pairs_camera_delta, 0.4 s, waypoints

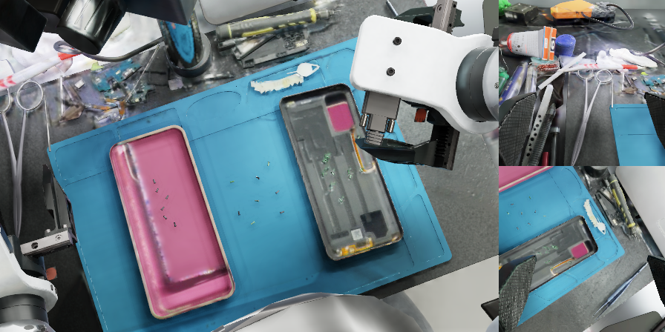R 100 -61 624, -51 -8 86, 21 -98 4, 82. L -211 20 670, -27 -81 52, 95 -31 2, 82. Camera 745, 0 -19 -98

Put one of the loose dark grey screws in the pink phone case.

R: position x=-70 y=+58 z=+54 rotation rx=-4.3 ry=+17.8 rz=-23.3
